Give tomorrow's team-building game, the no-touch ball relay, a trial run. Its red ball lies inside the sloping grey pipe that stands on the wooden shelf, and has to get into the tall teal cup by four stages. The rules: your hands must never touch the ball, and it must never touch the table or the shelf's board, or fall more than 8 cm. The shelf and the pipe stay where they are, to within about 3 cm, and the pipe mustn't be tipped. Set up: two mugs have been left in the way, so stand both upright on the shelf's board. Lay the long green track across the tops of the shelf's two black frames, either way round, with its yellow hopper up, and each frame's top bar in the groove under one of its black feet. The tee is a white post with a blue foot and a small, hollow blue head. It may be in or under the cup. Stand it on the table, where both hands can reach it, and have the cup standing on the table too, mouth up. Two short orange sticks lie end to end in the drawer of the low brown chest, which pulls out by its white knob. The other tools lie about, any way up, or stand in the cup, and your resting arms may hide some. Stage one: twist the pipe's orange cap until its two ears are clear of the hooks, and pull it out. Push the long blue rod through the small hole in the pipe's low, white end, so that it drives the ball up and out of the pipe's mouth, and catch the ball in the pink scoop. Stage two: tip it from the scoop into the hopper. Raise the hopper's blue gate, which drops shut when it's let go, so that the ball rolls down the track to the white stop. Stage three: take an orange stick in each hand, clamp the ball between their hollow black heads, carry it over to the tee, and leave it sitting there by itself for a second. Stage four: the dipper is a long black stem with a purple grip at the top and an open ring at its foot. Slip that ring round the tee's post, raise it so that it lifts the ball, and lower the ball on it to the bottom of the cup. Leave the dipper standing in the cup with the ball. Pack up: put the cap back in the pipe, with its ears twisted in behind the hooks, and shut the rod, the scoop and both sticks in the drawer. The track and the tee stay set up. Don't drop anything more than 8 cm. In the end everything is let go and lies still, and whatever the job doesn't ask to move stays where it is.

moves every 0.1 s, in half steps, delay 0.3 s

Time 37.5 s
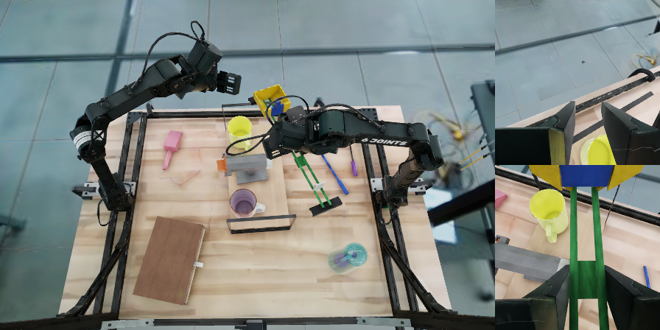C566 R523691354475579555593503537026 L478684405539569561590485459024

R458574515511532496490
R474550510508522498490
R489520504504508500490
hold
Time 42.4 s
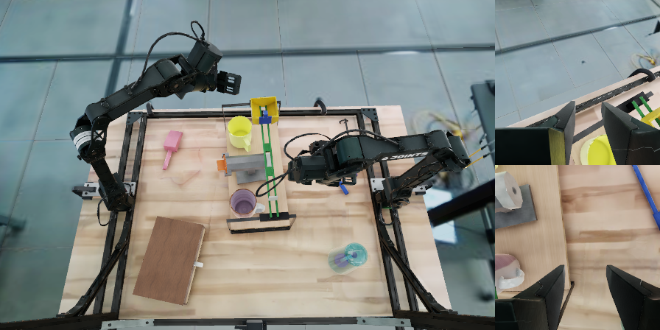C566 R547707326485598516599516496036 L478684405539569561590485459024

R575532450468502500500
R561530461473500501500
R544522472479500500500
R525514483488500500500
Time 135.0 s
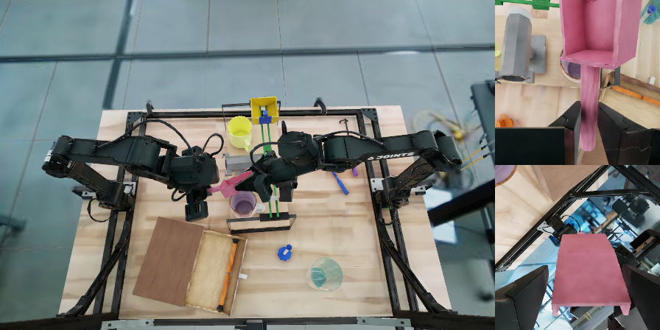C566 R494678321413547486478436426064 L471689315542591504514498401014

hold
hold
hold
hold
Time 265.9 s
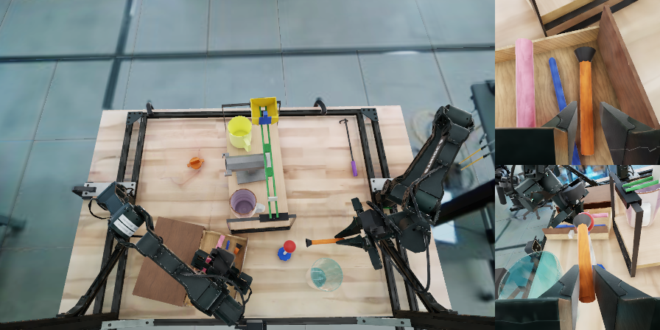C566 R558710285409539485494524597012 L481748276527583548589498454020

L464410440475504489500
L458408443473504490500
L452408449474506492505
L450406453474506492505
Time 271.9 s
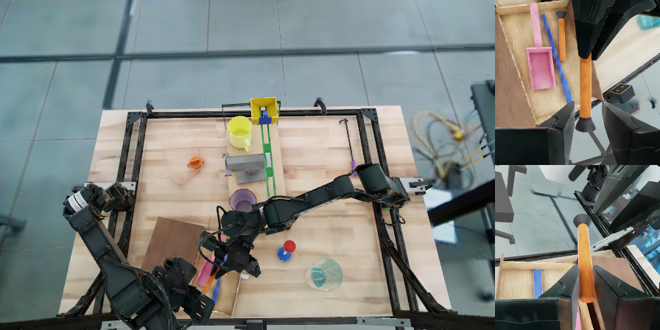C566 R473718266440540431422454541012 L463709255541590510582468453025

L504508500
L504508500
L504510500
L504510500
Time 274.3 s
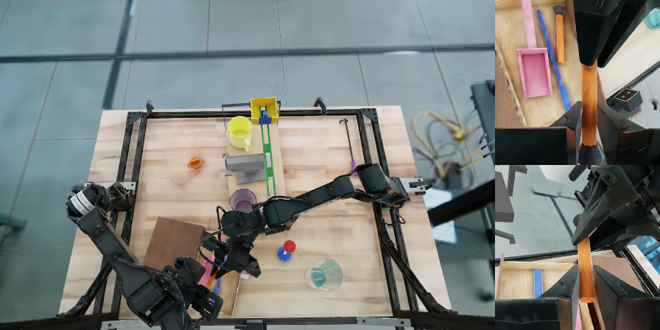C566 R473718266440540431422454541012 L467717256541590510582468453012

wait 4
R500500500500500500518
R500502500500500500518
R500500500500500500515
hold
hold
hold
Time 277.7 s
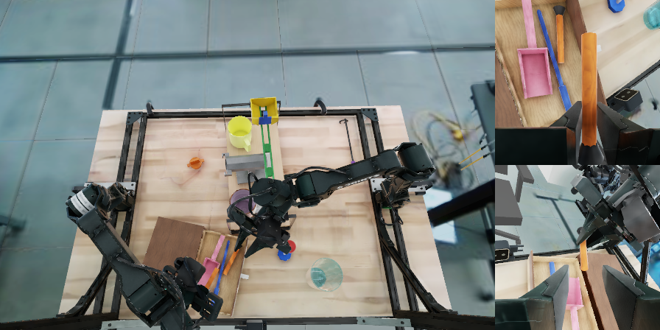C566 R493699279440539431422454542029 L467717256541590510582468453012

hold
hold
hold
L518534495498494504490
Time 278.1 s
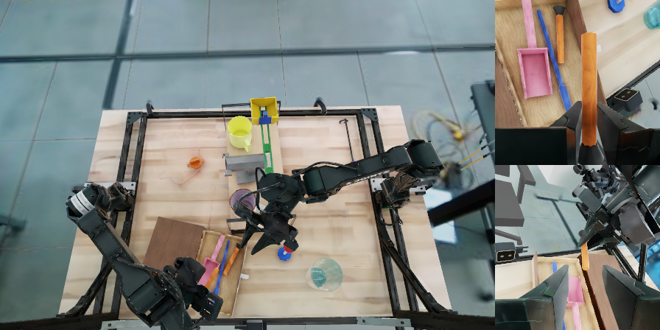C566 R497696280440539431422454542029 L467717256541590510582468453012

L557606486492482509490
L582668486487472514490
L567652496489476513490
L530574499495488507490
L506514499
L500496496
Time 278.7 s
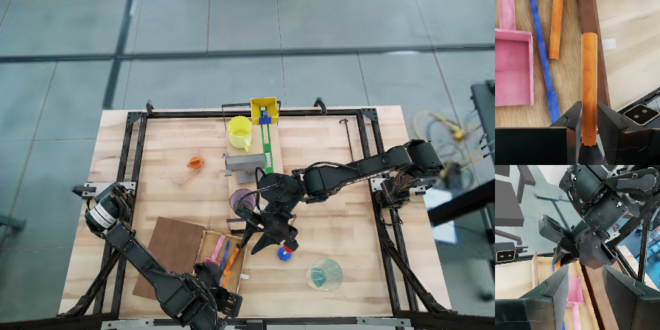C566 R497696280440539431422454542029 L478740255534593510590471467012

hold
hold
hold
hold
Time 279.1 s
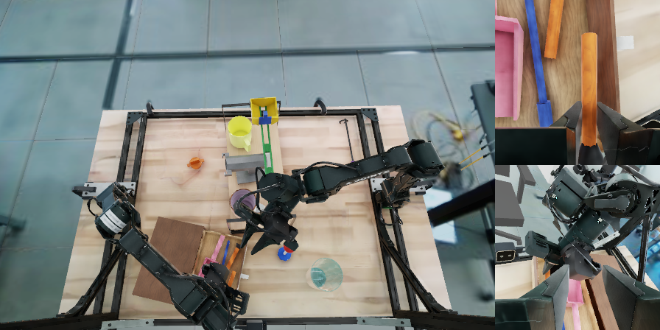C566 R497696280440539431422454542029 L479745255531594510591473470012

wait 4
L500508500
L501518502498500501490
L501524502
L500524500497500502490
L498522501
L500522500
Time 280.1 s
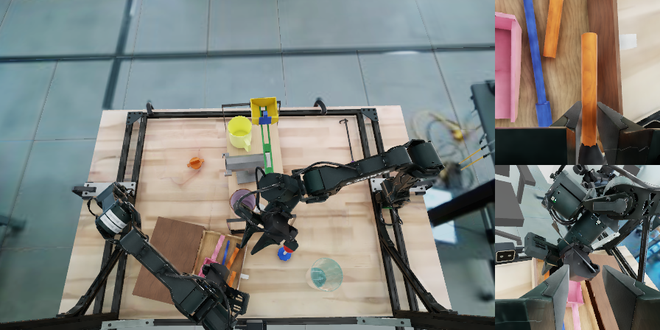C566 R496696280440539431422454542029 L480747255531594509591473470012

L500520500
L500518500
L500510500500500500514
L500506500500500500509
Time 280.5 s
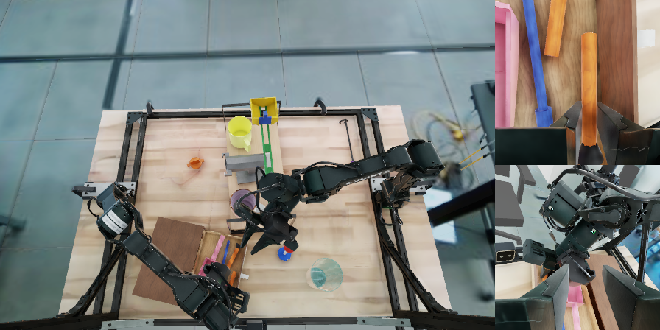C566 R496696280440539431422454542029 L479751255531595508592473471012

L498502501500500500506
hold
hold
hold
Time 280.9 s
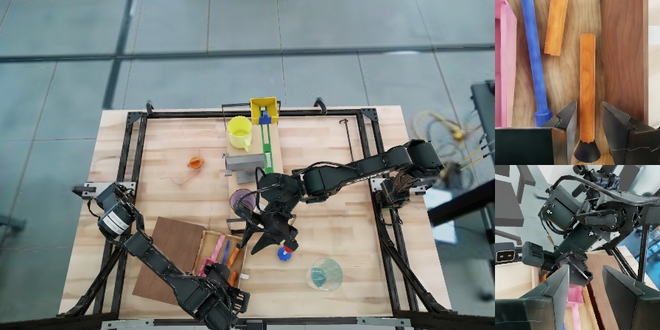C566 R496696280440539431422454542029 L479753255531595508592473471021

L500480500
L501460502
L500452500
L498458501
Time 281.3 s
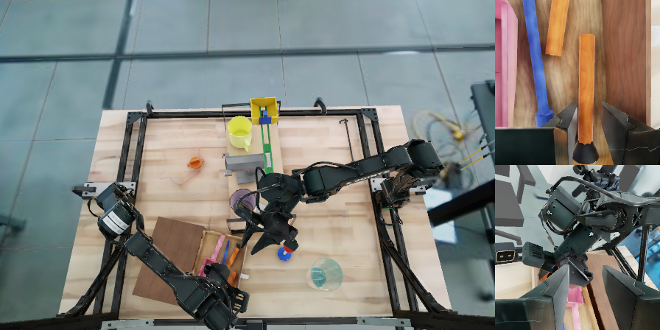C566 R496696280440539431422454542029 L479753255531595508592473471020

L500476500
L500492500
hold
hold
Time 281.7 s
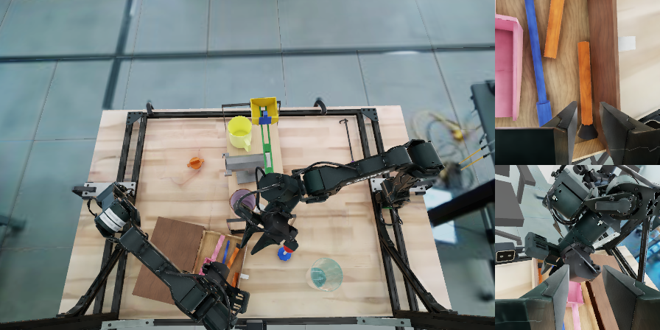C566 R496696280440539431422454542029 L479745255531595508592473471020

hold
hold
R512488509
R524476521
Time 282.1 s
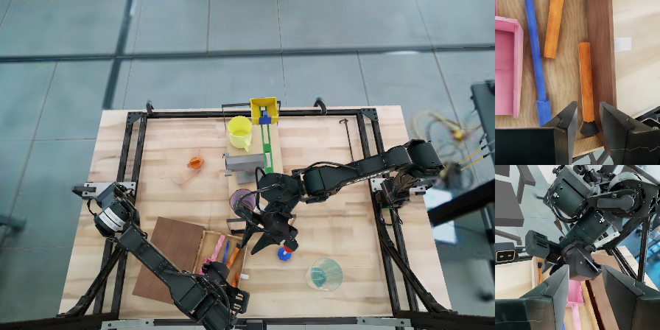C566 R496696280440539431422454542029 L479744255531595508592472471020

R538462531502500499509
R550452536502500499509
R552456535499500498506
R548462528
R526482517
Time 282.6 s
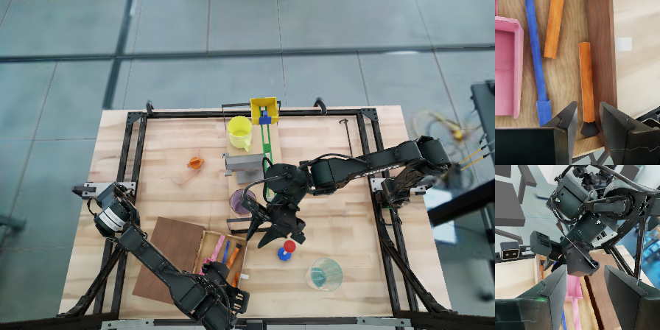C566 R503689286440540431422454541037 L479744255531595508592473471020

R510496506
hold
hold
hold
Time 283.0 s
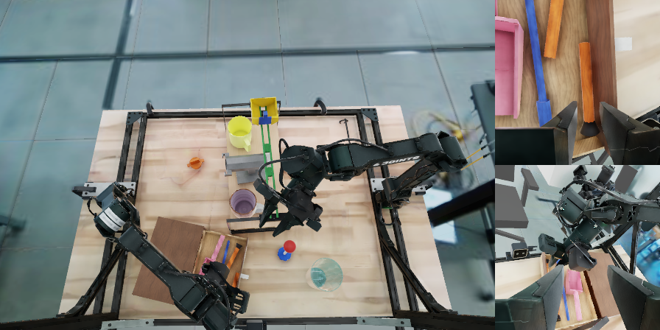C566 R509683289440539431422454542038 L479744255531595508592473471020

hold
R500502504503500501500
R500510521507504500500
R503518542514508501500
R507528565522514501500
R515540583528516500500
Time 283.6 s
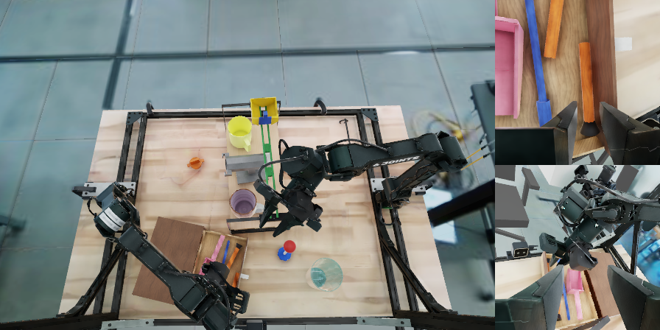C566 R509684290440540431422454541038 L479744255531595508592473471020

R524550599534518499500
R536556611537518497500
R549562617542516492500
R563568623546516488500
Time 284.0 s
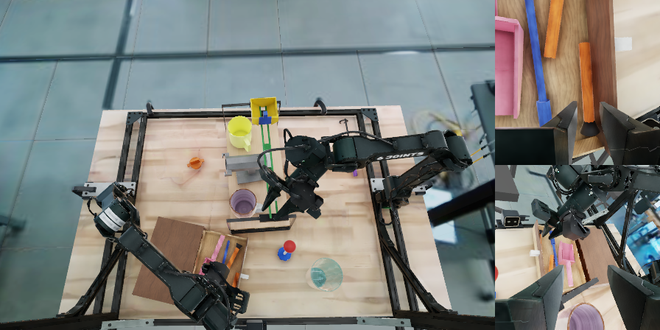C566 R512690304434550444426447540038 L479744255531595508592473471020

R579572623548514484500
R595574618550510478500
R607574611549508472500
R619574600546504467500
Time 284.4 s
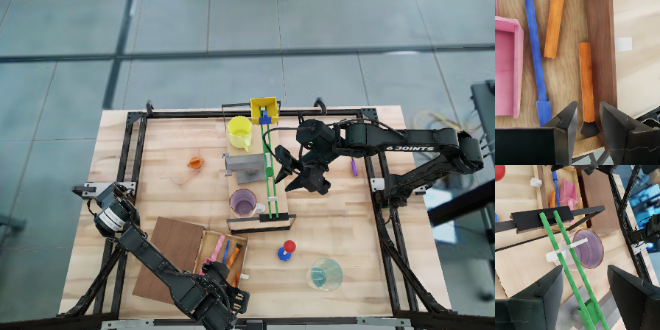C566 R523701327432567469426440531038 L479744255531595508592473471020

R627572586539502464500
R634566569534496460500
R635562554531494457500
R631556540525492458500
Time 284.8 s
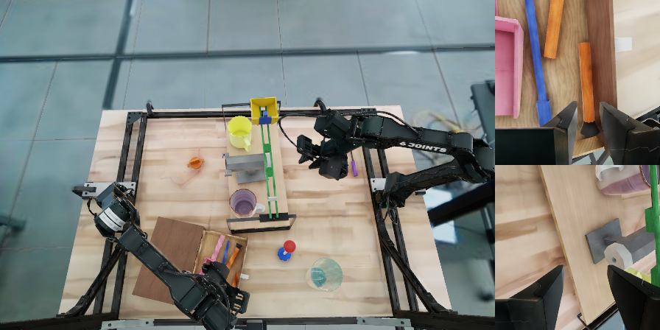C566 R545715348447584495416448515038 L479744255531595508592473471020

R624550528518490460500
R615542515512490461500
R602536506510490465500
R587530499505490469500
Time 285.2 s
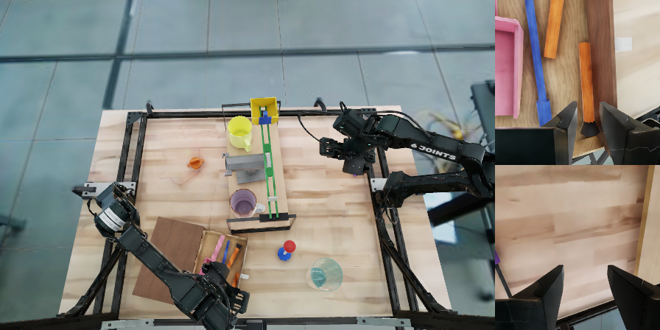C566 R571725358472595511404471503038 L479744255531595508592473471020

R569524495502490476500
R548516496501494481500
R529508498500498488500
R513504499
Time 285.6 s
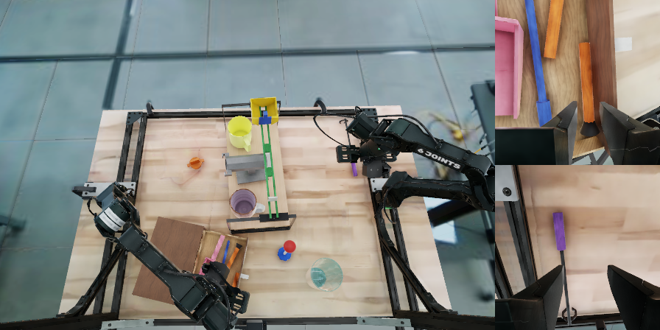C566 R590731359493599515400494494038 L479744255531595508592473471020

hold
hold
hold
hold
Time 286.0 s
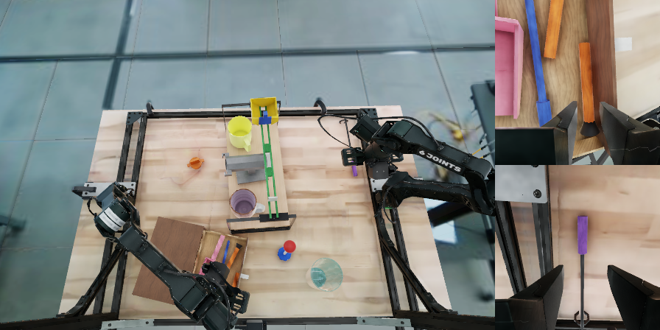C566 R595733358499599515400501493038 L479744255531595508592473471020

R499510503
R498522504
R499528505
R500530507
R500528507500498500500
R499528505
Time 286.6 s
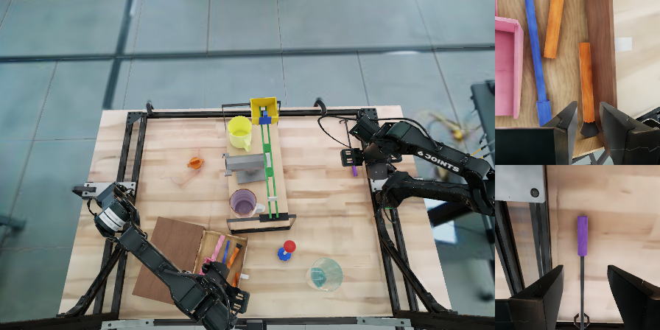C566 R595735359499599515400500493038 L479744255531595508592473471020

R499528505
R499530505
R499530505
R500530504
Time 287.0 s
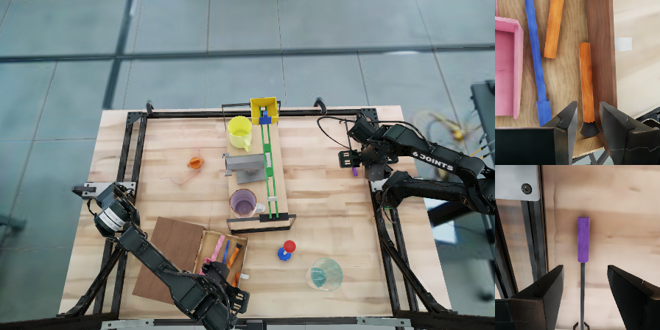C566 R595741360499599515400500492038 L479744255531595508592473471020

R500530504
R500528504
R500528504
R500530504
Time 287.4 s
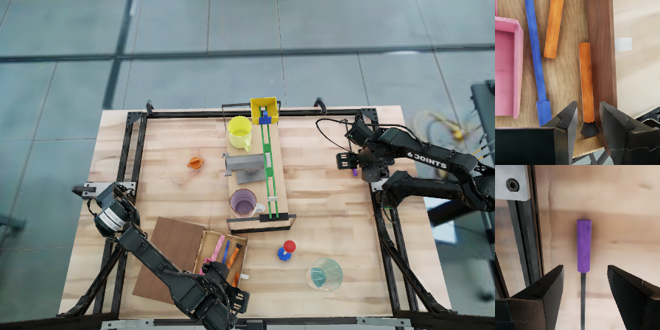C566 R595747361499599515400500492038 L479744255531595508592473471020

R500526504
R500522504
R499512503500498500462
R500504500500498500462
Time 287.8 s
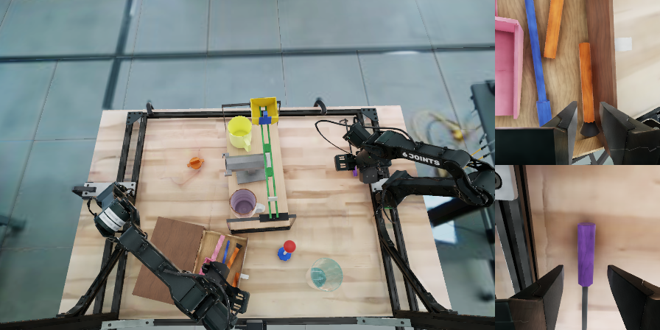C566 R594753363499599515400500492038 L479744255531595508592473471020

R499500498500500500475
R500502500500500500488
R502502499499500498488
R502500499499500498488
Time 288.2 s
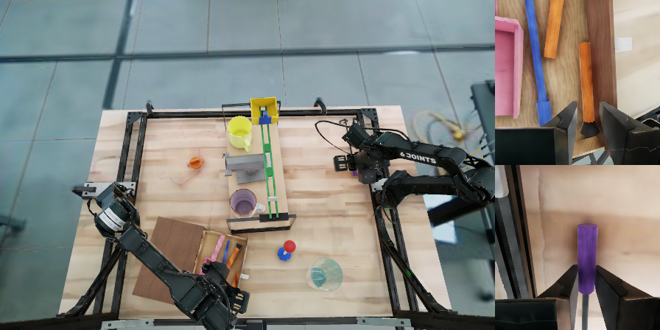C566 R594754363499599516400500491013 L479744255531595508592473471020

R496482500499502503490
R490464499500504507490
R481468499500508512490
R474482499499510514490
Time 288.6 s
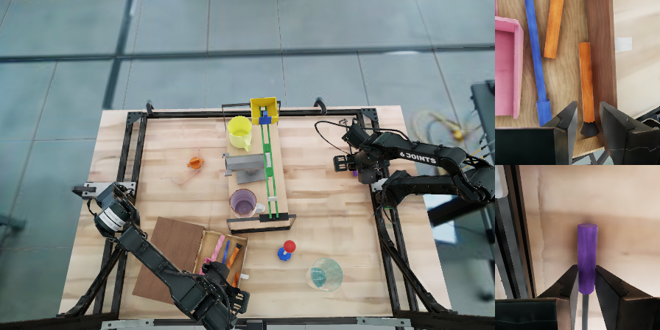C566 R594754363499599516400500491013 L479744255531595508592473471020

R469486502500510516490
R471486502500510516490
R472488500498510517490
R471488498497512518490
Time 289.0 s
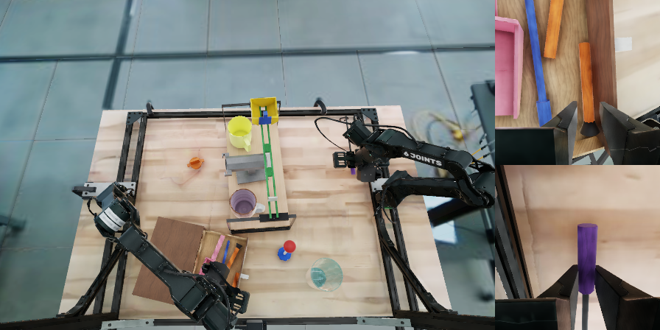C566 R591749363492599515400493497013 L479744255531595508592473471020

R471488498497512518490
R469488499498510517490
R481492499499506510490
R481492499497506511490
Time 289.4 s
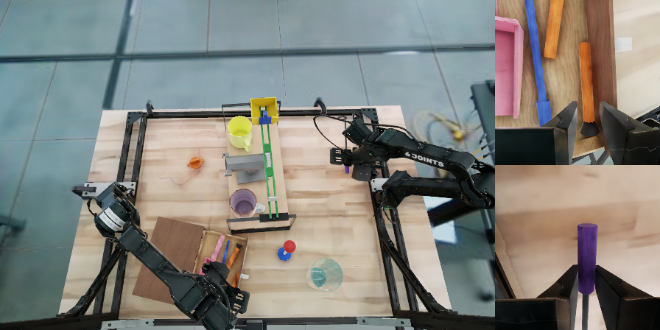C566 R585747362482597515402481505013 L479744255531595508592473471020

R477488497497508515490
R472486495497510518490
R472486495496510516490
R481492499497506511490
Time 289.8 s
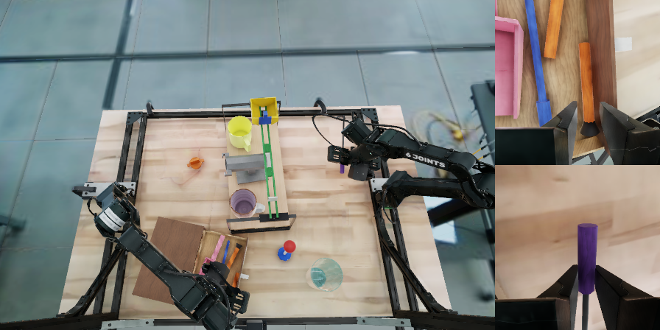C566 R581746362474595515404473510013 L479744255531595508592473471020

R469482495492510518490
R453472490488514528490
R444464483483516535490
R444462483483516535490
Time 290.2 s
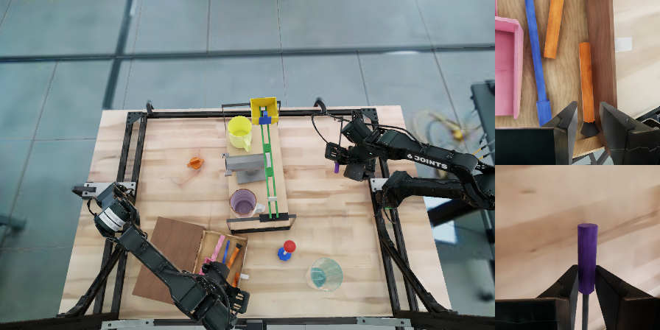C566 R576743361464592514409462518013 L479744255531595508592473471020

R447458480480514534490
R449456476478512533490
R452454472477510532490
R453452469474508531490
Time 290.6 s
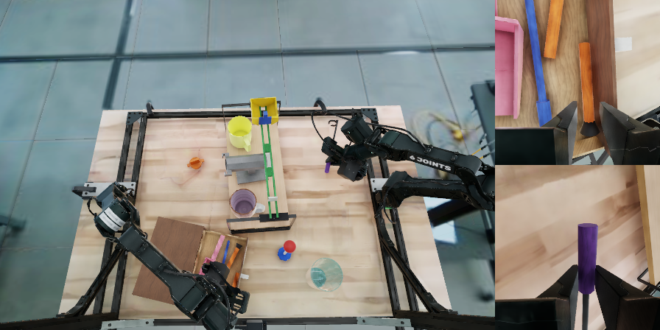C566 R566737358447584509422447532013 L479744255531595508592473471020

R456448467471506530490
R460448466470504529490
R462446462469502527490
R466444460468500525490
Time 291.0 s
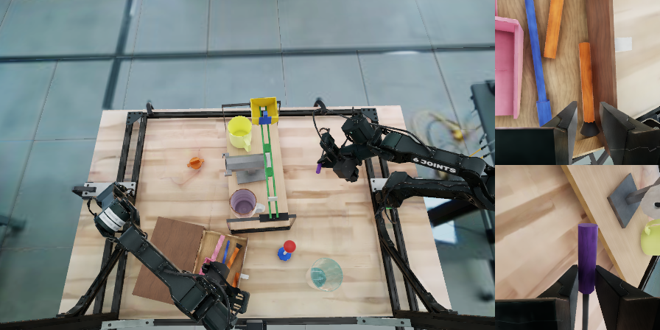C566 R557729352430571501437438547013 L479744255531595508592473471020

R471442457467498523490
R476442454466496522490
R482442453464494521490
R484442452463492519490
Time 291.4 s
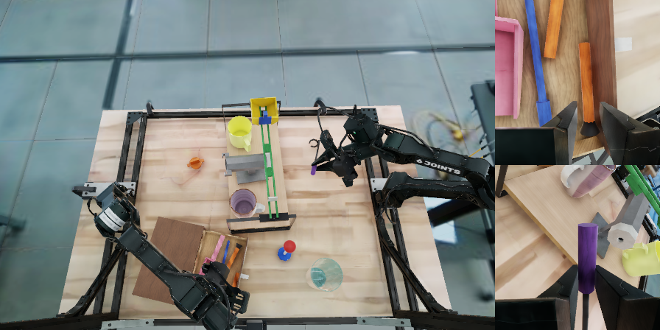C566 R550719345418556488450439561013 L479744255531595508592473471020

R489440449463488516490
R493442447464486514490
R499442445465484511490
R503444445464482509490
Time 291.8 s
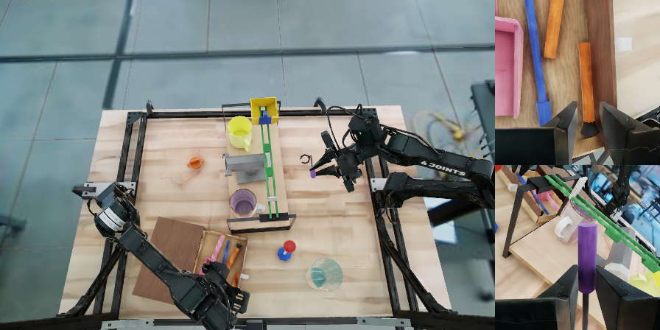C566 R546708335412539473455450574013 L479744255531595508592473471020

R509444444465480506490
R514444444465478504490
R519446445466476501490
R524448445468476500490
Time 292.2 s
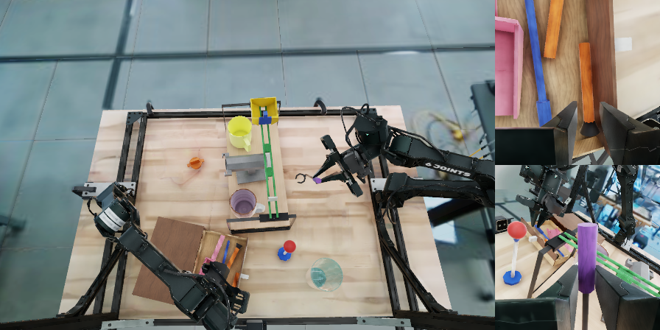C566 R545697325414524455450465579013 L479744255531595508592473471020

R531450445469474499490
R534452446470472496490
R536456450473470493490
R535460452476470491490
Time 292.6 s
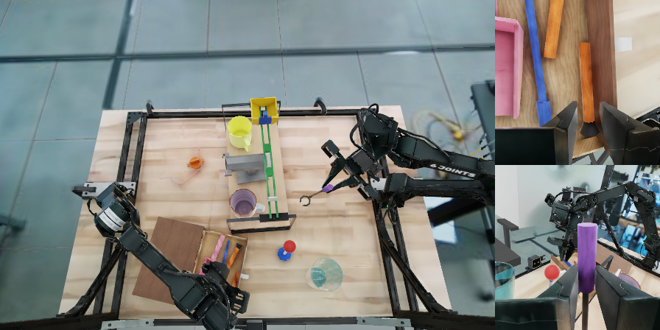C566 R549686314422510438437483576013 L479744255531595508592473471020

R522478474488484495490
R508494491497494499490
hold
hold
